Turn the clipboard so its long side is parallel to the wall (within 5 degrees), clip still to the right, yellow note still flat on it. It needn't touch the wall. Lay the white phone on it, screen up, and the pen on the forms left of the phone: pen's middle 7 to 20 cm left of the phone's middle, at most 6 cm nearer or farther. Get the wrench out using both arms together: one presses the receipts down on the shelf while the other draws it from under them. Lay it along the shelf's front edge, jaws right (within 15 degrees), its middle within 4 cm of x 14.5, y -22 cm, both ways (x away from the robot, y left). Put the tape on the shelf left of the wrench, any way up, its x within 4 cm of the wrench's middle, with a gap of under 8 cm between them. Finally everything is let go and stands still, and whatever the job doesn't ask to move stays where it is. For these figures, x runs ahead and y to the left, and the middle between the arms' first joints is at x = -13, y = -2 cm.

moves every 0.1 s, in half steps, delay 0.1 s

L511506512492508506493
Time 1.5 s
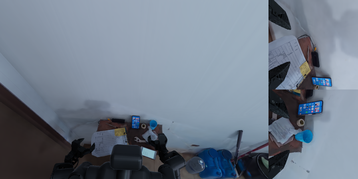C550 R556778354494560580600500508094e574763233 L418776341528556578594501466095e414740211

L519512525485516513493
L538512552477530523481
L551520570467540530484e319536737
L560514585466548534474e336498804
L550516592466546538481
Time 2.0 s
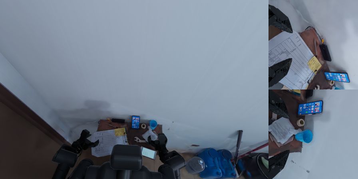C550 R556778354494560580600500508094e574763233 L427784349532578554584504445076e388745243

L548516594464546538474
L542528592454548544482e486328803
L530532595456556552476e531328781
L517538601459564562484e569326765
L497538606481576567482e562318715
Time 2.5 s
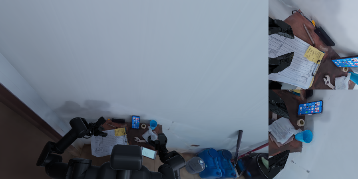C550 R556778354494560580600500508094e574763233 L444788361534590528562501422046e376733292

L483536611499590570488e554320672
L467540608515602571489e542334628
L455546600525610569493e532356593
L450550582529612565500e523386561
L453554562529610559500e516416539
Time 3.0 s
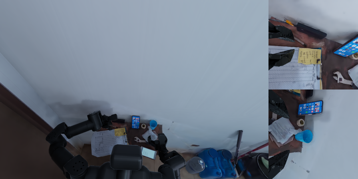C550 R556778354494560580600500508094e574763233 L456795378522596518516515402025e383715317

L462548534520584543500e509448522
L474534509507544524500
L490512506502514508500
L498502504
hold
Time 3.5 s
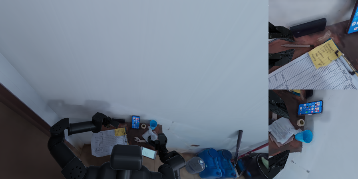C550 R556778354494560580600500508094e574763233 L451802384509597523465524410024e386706322

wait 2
L502514504
L506528506
L506540504
L506542504
L502534502
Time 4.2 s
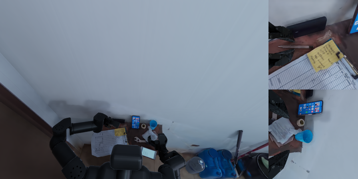C550 R556778354494560580600500508094e574763233 L452807386509597523465525410024e388708323

L500526502
L500514500500500500475
L500506498500500500476
L500502498500500500484
L498506496498500500495
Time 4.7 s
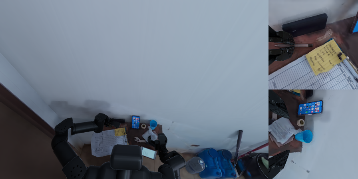C550 R556778354494560580600500508094e574763233 L453810387509597524465525410003e389710324

L498508492
L498506492
L498506494
L498486490
L497464488
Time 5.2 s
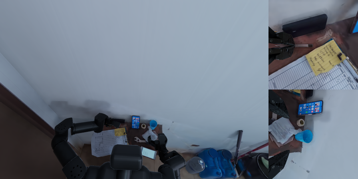C550 R556778354494560580600500508094e574763233 L453810387509597524464525410000e389710324

L500446496
L504438506
L504460508
L505478512e496502496
L502488508
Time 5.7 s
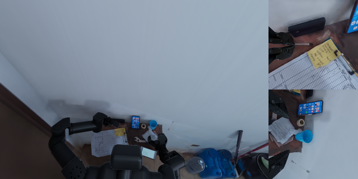C550 R556778354494560580600500508094e574763233 L452802384509597521464523409000e386706323

L504492508
L504492508
L502490508
L502492508
L502494506
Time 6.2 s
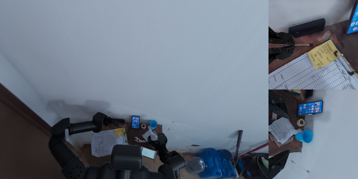C550 R556778354494560580600500508094e574763233 L452802385509597522465524410000e386707322

hold
hold
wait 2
L500516504500498500517
L498532508500496500517
L500546506498498500519
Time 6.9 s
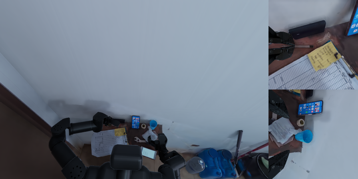C550 R556778354494560580600500508094e574763233 L453802386509597523465525410002e387707323

L502550506498498500511
L500542504498498502506
L500534500
L502518500500500500479
L500508496500500500479
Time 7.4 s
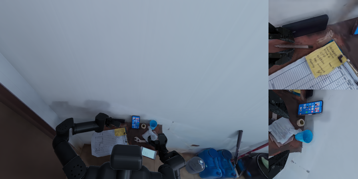C550 R556778354494560580600500508094e574763233 L453811388508597523466524409017e390711325

L498504496500500500486
L498504496500500500492
L498504496498500500492
L500504496498500500492
L498482494
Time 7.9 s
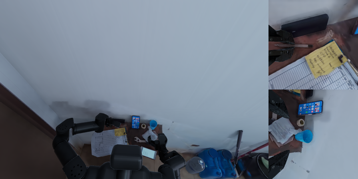C550 R556778354494560580600500508094e574763233 L453812388508597523466525409009e390712325

L498462490
L500448496
L502446498
L502466502e490496492
L502486506e496504494
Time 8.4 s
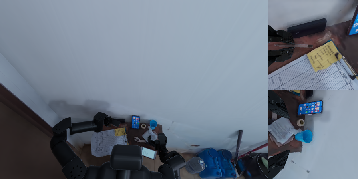C550 R556778354494560580600500508094e574763233 L453803386508597522466524409009e388708323

hold
hold
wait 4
L491494484500488500492
L485488469500476500492
L477484437500458500492
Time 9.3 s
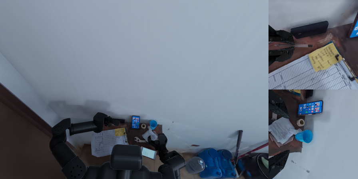C550 R556778354494560580600500508094e574763233 L451802385506597523473524407009e387709322

L468480415500442500492
L467488401500436498492
L461490402502434498492
L475496437502458500492
L460490418502438502492e498474504
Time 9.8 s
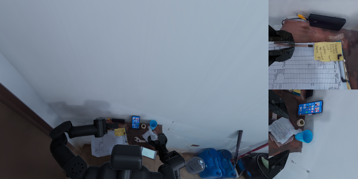C550 R556778354494560580600500508094e574763233 L443801367497597523514523404009e385713320

L451484390502418502492e477470483
L437484363500398502492e454472456
L419480344498380504492e432476425
L411494356496382508492e434488421
L402514372493392514492e442498425
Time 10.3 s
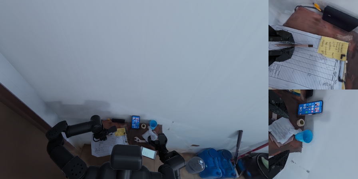C550 R556778354494560580600500508094e574763233 L441804353496597524546523414009e382711317

L415528404491424516492e461506446
L449536444493466512492e485510475
L489522480496494502518
L502508496498500500518
L500504498500500500514
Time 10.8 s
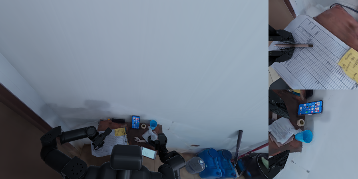C550 R556778354494560580600500508094e574763233 L429808339481597516575524438015e376711309

L502502500500500500506
hold
hold
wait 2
L500478498
L500458498
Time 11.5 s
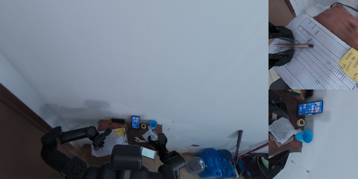C550 R556778354494560580600500508094e574763233 L430808338481597515575524438025e375711307

L496456462505494486492
L490466422507486474492
L483484385506480468484
L484496375508478466488
L486522381503480470484
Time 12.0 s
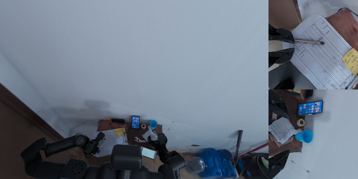C550 R556778354494560580600500508094e574763233 L428801323499598520584512448013e365703284

L489544398501484474490
L493550440499490486500
L499548470496496498500e499496520
L502528496e496502536
L500510492
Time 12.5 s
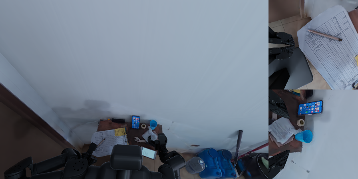C550 R556778354494560580600500508094e574763233 L426810309511597523590501456000e363695261

hold
hold
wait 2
L499500514
L497500528
L490496545
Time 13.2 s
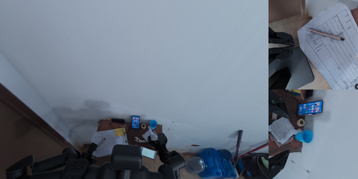C550 R556778354494560580600500508094e574763233 L426811309511597521590500456000e363696263

L484494549
L478492553
L477490555
L479490555
L483490555
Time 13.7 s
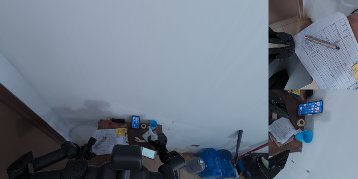C550 R556778354494560580600500508094e574763233 L421810319511597521589500455000e363697267

L486494549
L488496547
L490496543
L490496543
L492496538
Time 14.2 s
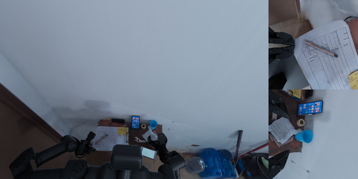C550 R556778354494560580600500508094e574763233 L418809330510597521589500455000e363699272

L494496536
L497496524
L501496512
L502498504
L502498504
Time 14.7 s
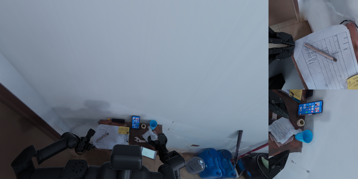C550 R556778354494560580600500508094e574763233 L417809335510597522590500455000e363700275

L500498504
L500498504
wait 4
R496508490496490496500 L500486490
R491516480492482494500 L499470480
R490528464485468487500 L497464482504518494514
R486540451479454481500e633426510 L498464494508538490509
R487546443475446477500e653400523 L492462500510548490515
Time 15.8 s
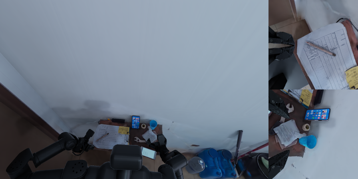C550 R552782349482566573596497526094e585758234 L417804333516596523584498446004e363697268

R493552438475444475500 L494462504511554485510
R487550439475444475500 L496464502511554485517
R485552437473444475500 L494468496511552487513
R488544451475442475495e589380610 L494472496509548488516e507464480
R492540456477442477495e568390623 L488478499507544488511e504472496
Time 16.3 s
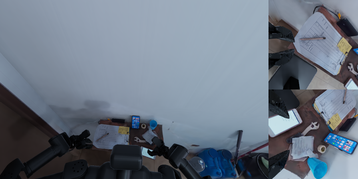C550 R548793334467583545574492567094e613736244 L417794335537590521551498414023e364691256

R500550454477446475495 L488488497504532492510
R492556452479450477500 L488494497502518496506
R485538473487462487500 L494496498502508498500
R485520489494476492500 L496502498
R496508498498488496500 L498504496
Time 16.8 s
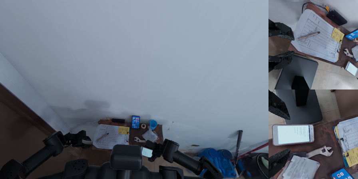C550 R544806321470595512536499593089e620724267 L416789336548586514527501404036e364688256

R496500502 L498504496
R502500504 L498502496
L498502496
L498502496
hold
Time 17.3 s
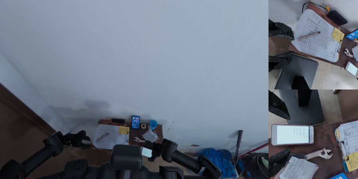C550 R544807321471595510531500595089e620725269 L416790336548586514527500404036e364687256

hold
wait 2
R496514500
R492528502
R486536501
R486536503
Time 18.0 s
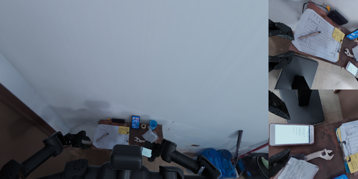C550 R543810321471595510531500595089e619726270 L416790335548587514527500404037e364687256

R488528501
R490520500
R494510502500500500465
R496504502500500500465
R500500502500500500469
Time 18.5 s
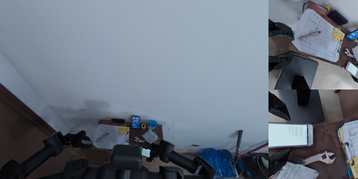C550 R541816322471595509531500595086e617730271 L416790335548587514527500404037e364687256

R500500498500500500478
R498500498500500500478
R498500498500500500478
R500484498
R500466498
R500458506
R498458508
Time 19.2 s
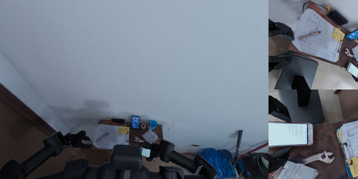C550 R541813321471595509531501595077e618729271 L416790335548587514527500404037e364687256

R498474506e506484510
R498488506e504486508
R504496508
R502498506
R500500504
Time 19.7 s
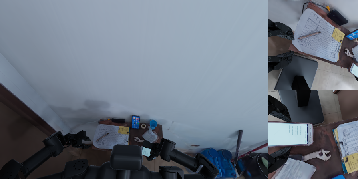C550 R541808321471595509531500595077e618728273 L416790335548587514527500404037e364687256

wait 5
R480496507500498502490
R461492514
R419482528500492502490
R388476537500488504490
R362474549502484508490
